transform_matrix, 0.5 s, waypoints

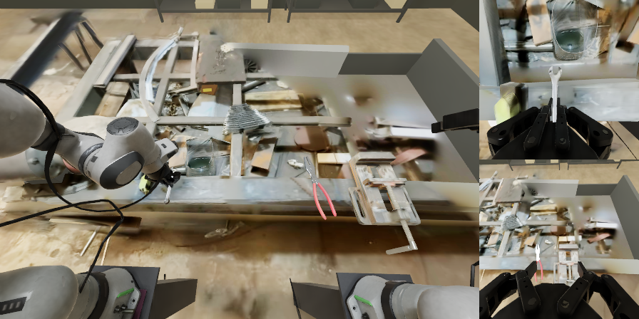R 349 -455 390, 48 -2 -88, 0 -100 2, 88. L 366 297 17, 0 0 -100, 1 -100 0, 12. Camera 66 2 715, 51 2 -86, 2 -100 -1
right matrix: 0.876 -0.003 0.483 0.349 0.007 -1.000 -0.019 -0.455 0.483 0.020 -0.876 0.390; gripper: 0.088
left matrix: 1.000 0.010 0.000 0.366 0.010 -1.000 -0.003 0.297 0.000 0.003 -1.000 0.017; gripper: 0.012

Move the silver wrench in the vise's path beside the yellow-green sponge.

left matrix: 1.000 0.009 0.000 0.365 0.009 -1.000 0.000 0.297 0.000 0.000 -1.000 0.018; gripper: 0.004
